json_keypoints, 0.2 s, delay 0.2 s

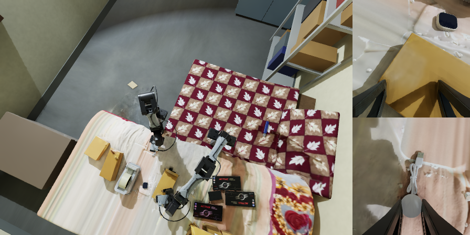R 241 -160 50, 48 7 -87, 19 -98 3, 27. L 552 29 51, 24 -56 -80, -89 -45 5, 70. Camera 326 39 1331, -27 -11 -96, -37 93 0
{"right": {"points": [183.1, -167.8, 154.7, 236.4, -136.7, 49.1, 245.3, -183.1, 50.5]}, "left": {"points": [523.1, 95.7, 146.3, 511.5, 8.4, 53.1, 592.0, 49.6, 48.5]}}

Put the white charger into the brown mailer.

{"right": {"points": [167.8, -67.9, 167.7, 243.1, -38.8, 76.7, 247.9, -78.4, 76.7]}, "left": {"points": [518.9, 94.6, 136.4, 504.7, 8.9, 42.0, 585.3, 50.3, 36.0]}}
